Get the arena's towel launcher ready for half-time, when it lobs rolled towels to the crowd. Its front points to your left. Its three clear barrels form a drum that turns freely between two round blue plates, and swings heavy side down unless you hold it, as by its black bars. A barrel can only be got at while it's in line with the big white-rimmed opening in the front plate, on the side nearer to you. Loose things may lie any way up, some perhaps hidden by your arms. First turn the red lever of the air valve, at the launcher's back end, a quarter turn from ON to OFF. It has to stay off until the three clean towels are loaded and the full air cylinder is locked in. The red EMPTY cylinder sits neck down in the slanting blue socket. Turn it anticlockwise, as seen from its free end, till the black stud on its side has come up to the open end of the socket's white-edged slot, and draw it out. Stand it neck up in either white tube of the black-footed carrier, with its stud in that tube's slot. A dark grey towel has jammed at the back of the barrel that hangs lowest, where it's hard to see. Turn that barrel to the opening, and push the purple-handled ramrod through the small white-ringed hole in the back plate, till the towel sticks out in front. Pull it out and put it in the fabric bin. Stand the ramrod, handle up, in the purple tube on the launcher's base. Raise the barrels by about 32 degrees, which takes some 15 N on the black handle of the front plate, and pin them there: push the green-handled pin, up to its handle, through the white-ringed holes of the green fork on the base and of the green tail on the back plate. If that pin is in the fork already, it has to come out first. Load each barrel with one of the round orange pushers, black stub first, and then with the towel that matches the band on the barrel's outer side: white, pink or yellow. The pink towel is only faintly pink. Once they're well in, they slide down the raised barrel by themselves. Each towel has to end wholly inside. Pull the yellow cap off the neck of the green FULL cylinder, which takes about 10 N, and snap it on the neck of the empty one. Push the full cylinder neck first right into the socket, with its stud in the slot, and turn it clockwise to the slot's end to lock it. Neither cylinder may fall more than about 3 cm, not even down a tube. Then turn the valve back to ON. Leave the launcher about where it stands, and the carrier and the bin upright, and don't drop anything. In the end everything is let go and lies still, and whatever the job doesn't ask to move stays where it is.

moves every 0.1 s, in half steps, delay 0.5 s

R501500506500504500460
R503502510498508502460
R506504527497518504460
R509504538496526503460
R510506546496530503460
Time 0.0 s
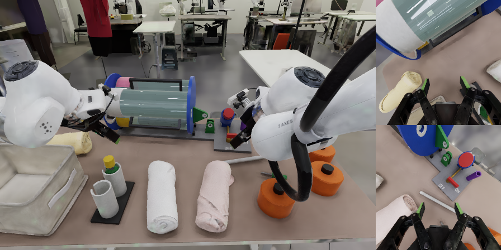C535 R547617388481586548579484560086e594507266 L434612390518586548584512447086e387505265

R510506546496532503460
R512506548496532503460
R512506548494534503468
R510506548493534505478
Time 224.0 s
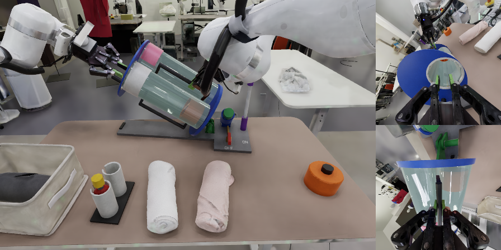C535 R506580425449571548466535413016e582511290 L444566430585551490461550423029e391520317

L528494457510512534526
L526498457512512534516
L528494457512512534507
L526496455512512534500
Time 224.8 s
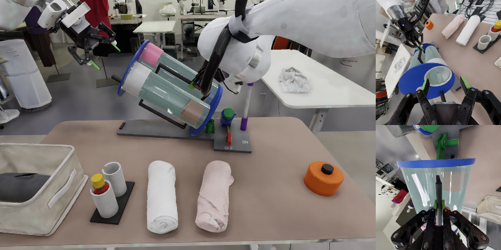C535 R506580425449571548466535413016e582511290 L441556418561578487434541437086e393515308

L523548461502510512500
L519548466501510510500
L521548466501510508500
L523548465499510506500
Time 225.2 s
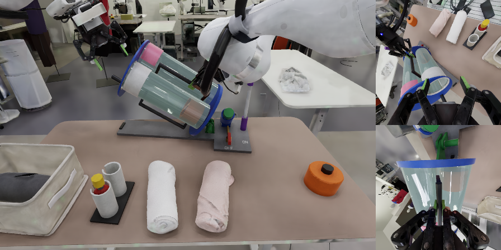C535 R506580425449571548466535413016e582511290 L448556408540591488420528447086e396511300

L523556463499510506500
L513534480501506506500
L515532480501506506500
L516540470499508506500
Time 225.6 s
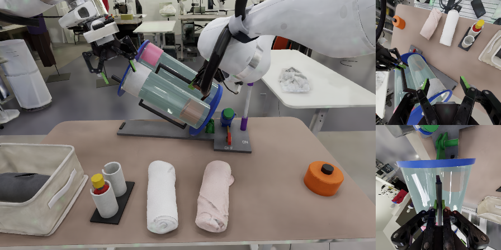C535 R506580425449571548466535413016e582511290 L453565400531594486413521455086e397509295

L525558461499512506500
L517536480501506504500
L513530480499506504500
L516540470499510506500
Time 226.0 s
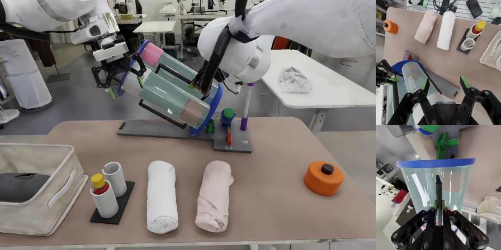C535 R506580425449571548466535413016e582511290 L458574393526595483410518461086e397508292

L526558459499512508500
L517536480501506504500
L513530482501506504500
L516538472499508506500
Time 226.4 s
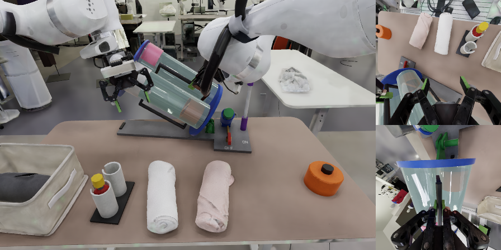C535 R506580425449571548466535413016e582511290 L462583387522596481407515466086e398508290

L528556459499510508500
L517536480501506504500
L514532484501506504500
L518542474499510506500
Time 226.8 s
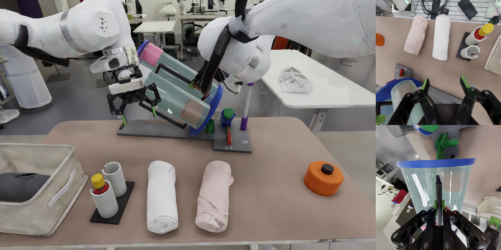C535 R506580425449571548466535413016e582511290 L466592380517596479404511473086e399508289

L527556463499510508500
L519538482501506504500
L510524487501506504500
L510524483499506504500
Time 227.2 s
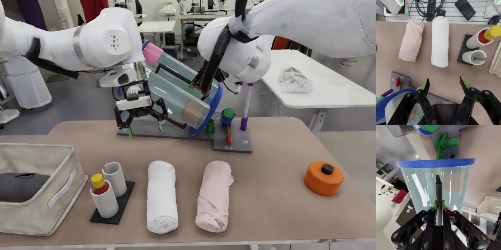C535 R506580425449571548466535413016e582511290 L470601374513596477403508479086e401508289

L515530480499506504500
L513526490500504502500
L507516491499504504500
L509514493
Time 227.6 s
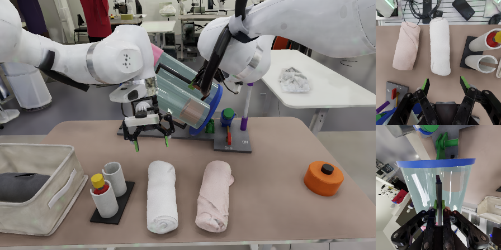C535 R506580425449571548466535413016e582511290 L474610368508597476401504485086e403509290

L506508497
L504508501
L503508496502502502500
L505512495
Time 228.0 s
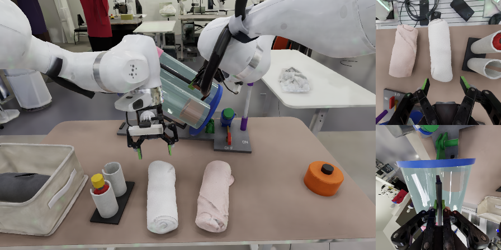C535 R506580425449571548466535413016e582511290 L477615364505597474401502489086e404509291

L507512495502502502500
L506510499
L504504501
hold
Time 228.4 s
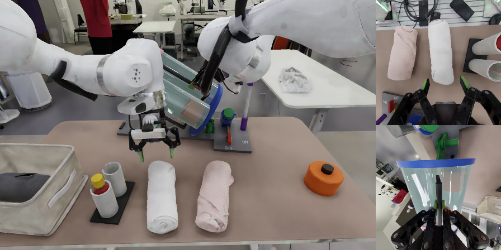C535 R506580425449571548466535413016e582511290 L478617363504597474401501490086e405509292

hold
hold
hold
hold
